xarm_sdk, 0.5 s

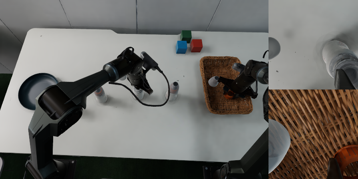R 361 -414 35, 0 -1 -100, -50 -87 1, 38. L 352 12 128, 13 -11 -99, -73 -68 -2, 21. Camera -4 1 858, 41 4 -91, 4 -100 -2
right.set_servo_cartesian([361.0, -414.4, 34.8, 179.3, -0.3, -30.0])
right.set_gripper_position(331)
left.set_servo_cartesian([351.8, 12.4, 128.4, -178.8, -9.6, -47.5])
left.set_gripper_position(184)

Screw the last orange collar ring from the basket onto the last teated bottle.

right.set_servo_cartesian([363.6, -408.3, 81.2, 179.6, -0.7, -26.9])
right.set_gripper_position(286)
left.set_servo_cartesian([350.0, 12.3, 126.5, -178.5, -9.5, -48.4])
left.set_gripper_position(437)
